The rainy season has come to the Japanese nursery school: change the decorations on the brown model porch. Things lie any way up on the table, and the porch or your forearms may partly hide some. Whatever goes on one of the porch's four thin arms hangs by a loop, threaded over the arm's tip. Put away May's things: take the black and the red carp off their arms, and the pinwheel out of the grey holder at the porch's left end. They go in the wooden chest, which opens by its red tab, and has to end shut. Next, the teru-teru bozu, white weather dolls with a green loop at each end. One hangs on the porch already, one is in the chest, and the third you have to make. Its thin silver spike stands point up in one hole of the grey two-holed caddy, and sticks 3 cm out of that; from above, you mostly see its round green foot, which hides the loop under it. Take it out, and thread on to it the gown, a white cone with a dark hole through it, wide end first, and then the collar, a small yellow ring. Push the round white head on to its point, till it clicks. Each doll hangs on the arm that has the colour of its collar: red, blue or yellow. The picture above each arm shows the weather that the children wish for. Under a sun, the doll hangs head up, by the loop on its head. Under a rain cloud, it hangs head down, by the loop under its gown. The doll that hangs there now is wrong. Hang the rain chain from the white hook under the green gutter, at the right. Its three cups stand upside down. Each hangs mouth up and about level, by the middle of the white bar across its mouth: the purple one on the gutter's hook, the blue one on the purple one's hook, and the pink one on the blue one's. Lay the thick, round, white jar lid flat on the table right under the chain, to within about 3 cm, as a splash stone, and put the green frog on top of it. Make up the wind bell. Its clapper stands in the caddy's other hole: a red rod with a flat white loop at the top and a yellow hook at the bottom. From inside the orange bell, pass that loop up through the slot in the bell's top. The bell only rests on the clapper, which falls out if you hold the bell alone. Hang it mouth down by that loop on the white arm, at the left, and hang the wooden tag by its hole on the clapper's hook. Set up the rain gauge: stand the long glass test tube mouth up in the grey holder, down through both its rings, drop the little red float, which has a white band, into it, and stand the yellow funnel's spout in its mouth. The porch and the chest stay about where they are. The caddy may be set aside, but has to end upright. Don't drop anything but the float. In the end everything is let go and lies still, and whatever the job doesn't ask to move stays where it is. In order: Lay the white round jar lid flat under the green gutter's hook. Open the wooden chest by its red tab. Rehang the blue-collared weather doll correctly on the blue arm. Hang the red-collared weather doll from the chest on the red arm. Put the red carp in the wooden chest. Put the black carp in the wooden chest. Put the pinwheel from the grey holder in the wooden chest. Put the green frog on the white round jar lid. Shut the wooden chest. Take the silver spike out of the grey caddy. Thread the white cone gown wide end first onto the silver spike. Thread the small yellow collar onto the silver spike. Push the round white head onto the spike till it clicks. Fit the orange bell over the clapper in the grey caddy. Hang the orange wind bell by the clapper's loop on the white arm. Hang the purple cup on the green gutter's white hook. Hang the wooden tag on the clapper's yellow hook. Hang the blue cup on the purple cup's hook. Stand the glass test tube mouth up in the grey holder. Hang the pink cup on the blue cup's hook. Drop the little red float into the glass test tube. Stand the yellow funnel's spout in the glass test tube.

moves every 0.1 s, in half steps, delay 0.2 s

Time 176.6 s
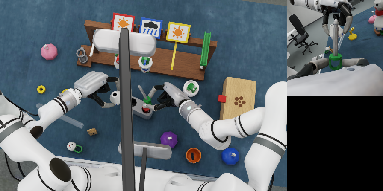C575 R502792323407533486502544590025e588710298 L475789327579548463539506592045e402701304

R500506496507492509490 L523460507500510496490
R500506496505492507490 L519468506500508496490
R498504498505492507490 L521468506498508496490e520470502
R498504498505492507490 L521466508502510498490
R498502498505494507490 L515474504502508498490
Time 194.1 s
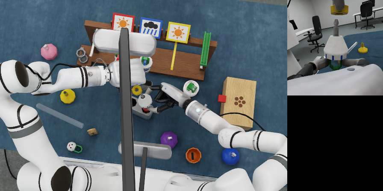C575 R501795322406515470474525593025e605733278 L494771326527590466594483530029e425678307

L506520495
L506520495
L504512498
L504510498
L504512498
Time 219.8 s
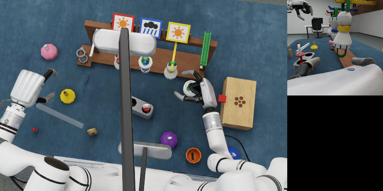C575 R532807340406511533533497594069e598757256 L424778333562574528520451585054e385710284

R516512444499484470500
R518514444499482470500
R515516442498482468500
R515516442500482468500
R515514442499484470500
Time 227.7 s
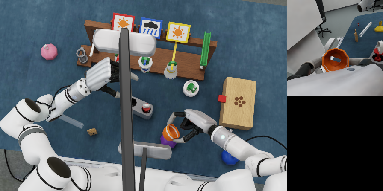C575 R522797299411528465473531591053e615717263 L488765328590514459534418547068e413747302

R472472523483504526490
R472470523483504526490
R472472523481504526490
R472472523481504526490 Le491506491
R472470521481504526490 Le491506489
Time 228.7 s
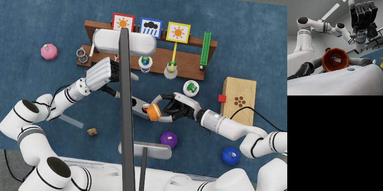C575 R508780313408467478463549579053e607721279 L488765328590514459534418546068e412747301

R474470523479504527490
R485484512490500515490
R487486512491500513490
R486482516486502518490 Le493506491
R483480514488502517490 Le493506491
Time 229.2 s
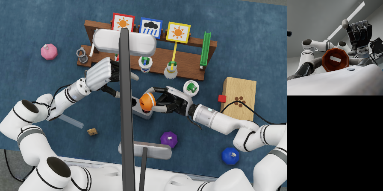C575 R503773319417446488455553572053e602724284 L488765328590514459534418546068e412747301

R493490507495502509490
R495492507495502509490
R493488509493502511490
R491490507493500509490
R493490507495500507490
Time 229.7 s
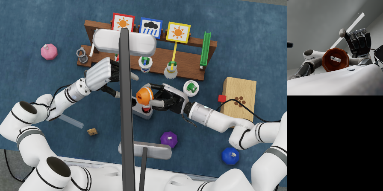C575 R500770322423436494451553569053e600727286 L488765328590514459534418546068e411748300

R495490507495502507490
R495490509495502509490
R493490507495502509490
R494494503
R498496500
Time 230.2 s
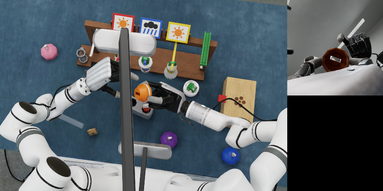C575 R499768324427431499448554567053e599728287 L488765328590514459534418546068e411748300

hold
hold
L513504494
L525506491502500500500
L529506489
L523502491502502500500
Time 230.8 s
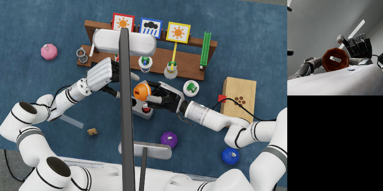C575 R499767324428431499448553567053e599728288 L490766328590515460534418546068e411748300

L517502492
L513502494502502500496
L513502494
L515502494
L515500494
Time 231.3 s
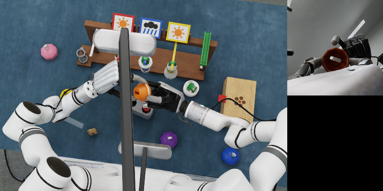C575 R499767324428431499448553567053e599728288 L494767326590515459534417545068e413749300

L515500492
L509500495
L504500498
hold
L502500500502500500460
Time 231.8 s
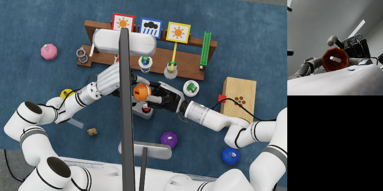C575 R499767324428431499448553567053e599728288 L496767325590515459534417545068e414750300

L502500500502500500460
L502500500500500500460
L502500500500500500460
L502500500500500500460
hold
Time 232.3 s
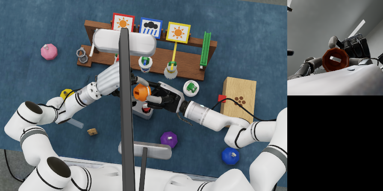C575 R499767324428431499448553567053e599728288 L496767325590515459534417544053e414750300

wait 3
R500500500500500500522
R500500500500500500522
R500500500500500500517
R500502500500498500505
hold
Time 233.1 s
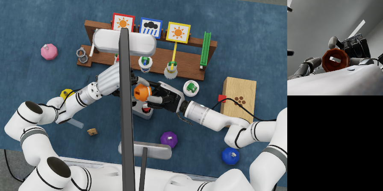C575 R499767324428431499448553567063e599728288 L497767325590515459534417544053e414750300

hold
hold
hold
hold
hold
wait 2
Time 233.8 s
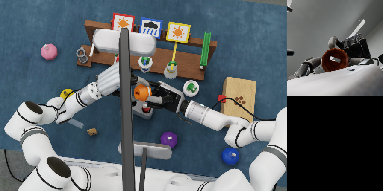C575 R499767324428431499447553566063e598729288 L497767325590515459534417544053e413749301

R522520499 L502514500493496511490
R544540501 L506526499487492524490
R536536500 L502522502488494519490
R538522498509506487492 L502522500488492519490
R554518496516512478492 L504532502485488528490
R564516501517514472500 L504536500479490531490
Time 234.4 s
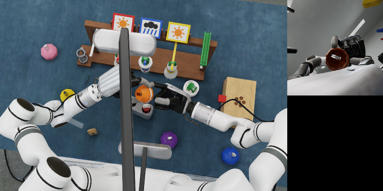C575 R506773324426433497449553568063e600729285 L498771325589525463543426552053e408742301

R558508499517514472500 L502536500479490531490
R557502502519514472500 L504536498481490530490
R557502502519514472500 L504536498481490530490
R559502503517516472500 L504536498481490530490
R559502501517516472500 L504534498481488530490
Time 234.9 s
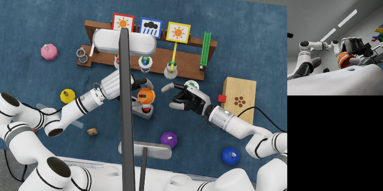C575 R521777323410456496472549582062e609720275 L499781325583544466554450568053e402731303

R559502501517514472500 L504532496481488530490
R559502501517514472500 L504532496479490529490e510462519
R558502499519514470500 L504532496479490529490e521464524
R558500499517514472500 L504534496481490530490
R557498502517514474500 L503532494481488528490
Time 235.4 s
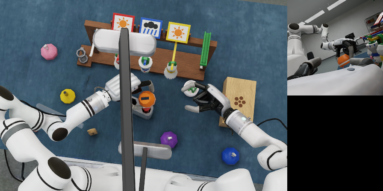C575 R535778322401483501495538592062e614712264 L499791325572561466556478580053e404722306

R557498502519514472500 L503530494481488528490
R558498499519514472500 L504536496486492520490
R558498499517514472500 L504542498491496511490
R558498499517514472500 L500548498496498504490
R558496499519514472500 L500546498
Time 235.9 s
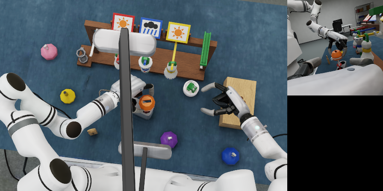C575 R550779321401510512513520597062e616707253 L499801324561570463551500586053e411719311

R558498499519514472500 L500528498
R556498500519514472500 L500510500
R556496500519514472500
R556496500519512474500
R556496500519512472500
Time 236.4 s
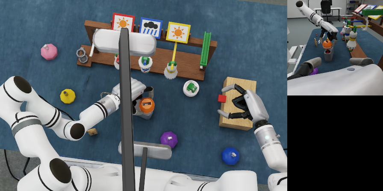C575 R565780320410534526527498596062e617707244 L499807324561570464551500586053e412724311

R556498498519514470500
R532496498510508485500
R528496499509506489500
R536496500512508481500
R536498498512508481500
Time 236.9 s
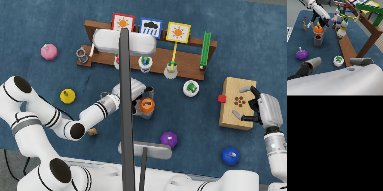C575 R576779320421547538532479592062e617709238 L499807324561570463551500586053e412724311

R518496500507504491500
R516498500505504493500
R520498500505504489500
R518498500505504491500
R516496500505504493500
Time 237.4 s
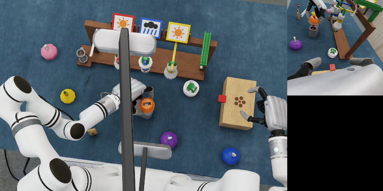C575 R582779319429554545533469589062e617712235 L499807324561570463551500586053e412724311

R514498500505504491500
R514498500505504491500
R514496500505504493500
R512498499504502496500
R506498499
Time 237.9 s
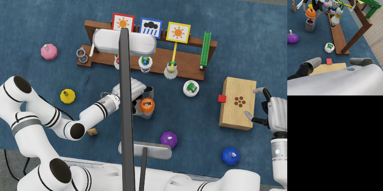C575 R586779319434557549534464587061e616713234 L499807324561570463551500586053e412724311

hold
hold
hold
L498502498500504504490
L498504498501508506490
L496506502500506504490
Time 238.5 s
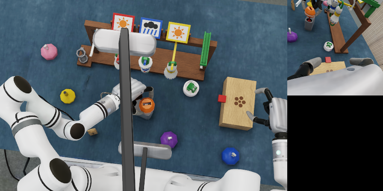C575 R586779319435557550534463587061e616713233 L499807324560570463552501585053e412724312

L496508502
L498506502
L498506500
L498508498
L498508498
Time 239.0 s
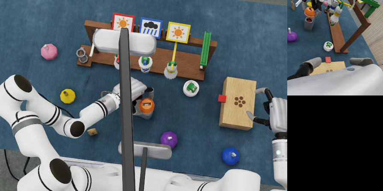C575 R587779319435557550534463586061e616713233 L499808324558571461554501584053e413723312

L500510500
L500512500
L498514498
L498514498
L498514500
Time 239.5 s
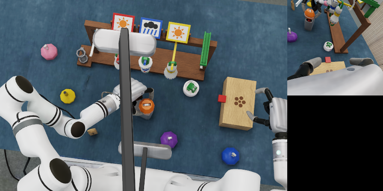C575 R587779319435557550534463586061e616713233 L499811324558571461554501584053e413725312

L500512500
L500512498
L500514498
L498512500
L498512500
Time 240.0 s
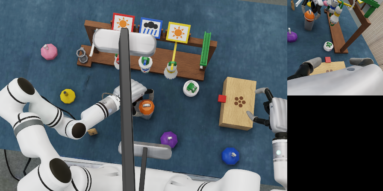C575 R587779319435557550534463586061e616713233 L499814324558571461554501584053e413728311

L498514498
L498514498
L498508500
hold
hold
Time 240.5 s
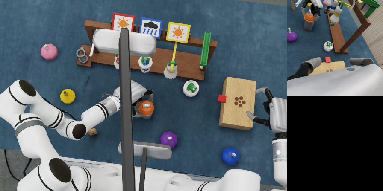C575 R587779319435557550534463586061e616713233 L499816324558571461554501584053e414730311

hold
L500500498500500502524
L500500498500500502524
L502500500500500500517
L500500500500500500506
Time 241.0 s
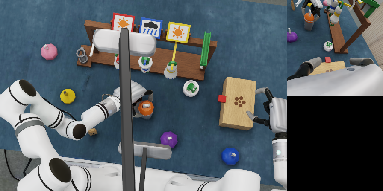C575 R587779319435557550534463586061e616713233 L499817324558572461554502584064e414730311

hold
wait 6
L480476514
L461450529
L469454526513512507479
L489466511524522513479
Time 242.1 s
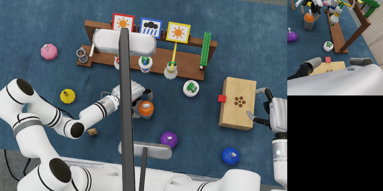C575 R587779319435557550534463586061e616713233 L495812326558572461554502584066e413725311

L502478502524526515491
L506484501524526513500
L508488501526526513500
L508488499524526515500
L508486501524526515500
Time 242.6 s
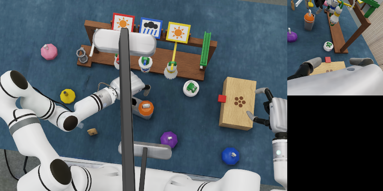C575 R587779319435557550534463586061e616713233 L494806328540586468572493569050e413714313

L508486501524526513500
L508488499524526513500
L508488499526526515500
L508488497526526515500
L508486499524524513500
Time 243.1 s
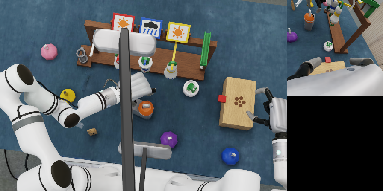C575 R587779319435557550534463586061e616713233 L496803329520596483587490548050e419708315

L508486501524524513500
L510488499524526513500
L510488499524526515500
L508488499524526515500
L508488499524526513500
